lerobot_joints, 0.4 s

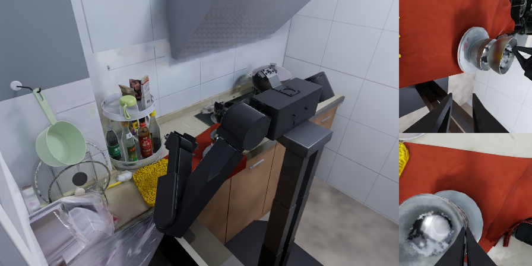R joints -50 31 85 -132 -47 -74 69, 334 -62 143, 42 30 -86, 38 -92 -14, 2. L joints 5 -48 -12 134 97 52 -69, 274 187 167, 13 -69 -71, 10 -70 71, 25. Camera -441 762 890, 63 -53 -56, -64 -76 0
{"right_j1.pos": -50.0, "right_j2.pos": 31.2, "right_j3.pos": 85.0, "right_j4.pos": -132.2, "right_j5.pos": -47.2, "right_j6.pos": -73.8, "right_j7.pos": 69.1, "right_grip.pos": 2, "left_j1.pos": 4.9, "left_j2.pos": -48.3, "left_j3.pos": -11.5, "left_j4.pos": 133.8, "left_j5.pos": 97.4, "left_j6.pos": 51.9, "left_j7.pos": -69.0, "left_grip.pos": 25}

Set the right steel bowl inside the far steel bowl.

{"right_j1.pos": -47.1, "right_j2.pos": 31.0, "right_j3.pos": 85.0, "right_j4.pos": -130.6, "right_j5.pos": -47.5, "right_j6.pos": -72.3, "right_j7.pos": 67.0, "right_grip.pos": 0, "left_j1.pos": 4.9, "left_j2.pos": -48.3, "left_j3.pos": -11.5, "left_j4.pos": 133.8, "left_j5.pos": 97.4, "left_j6.pos": 51.9, "left_j7.pos": -69.0, "left_grip.pos": 26}
